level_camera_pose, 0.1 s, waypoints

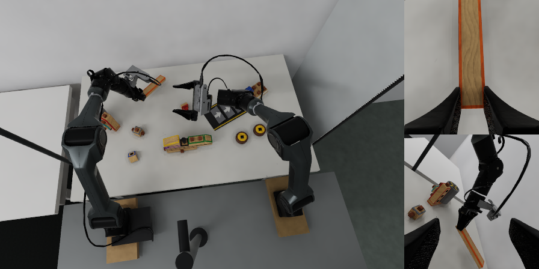R -104 703 419, -98 7 17, 8 -69 72, 88. L -284 832 513, 28 93 25, 81 -9 -57, 31. Camera 908, -2 93 37, 100 2 0
R474676355402507517508431572088 L429708378528593525581491443031

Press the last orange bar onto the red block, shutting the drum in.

R474676355402507518508431572088 L425703372516596523594493467000
